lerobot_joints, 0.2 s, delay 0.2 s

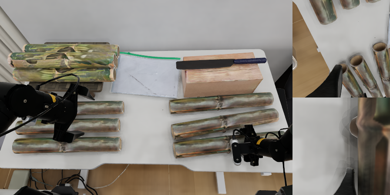R joints -17 131 -20 -30 -38 -89, 239 -313 38, 36 18 -92, 92 11 38, 69. L joints -17 62 -49 -9 60 -85, 223 214 334, 26 -26 -93, 91 -25 33, 92. Camera 0 1 855, 47 7 -88, 3 -100 -6
{"right_j1.pos": -17.3, "right_j2.pos": 130.9, "right_j3.pos": -20.3, "right_j4.pos": -29.8, "right_j5.pos": -38.1, "right_j6.pos": -89.1, "right_grip.pos": 69, "left_j1.pos": -16.8, "left_j2.pos": 62.5, "left_j3.pos": -48.8, "left_j4.pos": -9.0, "left_j5.pos": 59.5, "left_j6.pos": -84.7, "left_grip.pos": 92}

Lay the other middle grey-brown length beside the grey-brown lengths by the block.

{"right_j1.pos": -17.2, "right_j2.pos": 132.8, "right_j3.pos": -20.7, "right_j4.pos": -29.0, "right_j5.pos": -39.4, "right_j6.pos": -90.0, "right_grip.pos": 50, "left_j1.pos": -16.8, "left_j2.pos": 62.5, "left_j3.pos": -48.7, "left_j4.pos": -9.0, "left_j5.pos": 59.5, "left_j6.pos": -84.7, "left_grip.pos": 92}
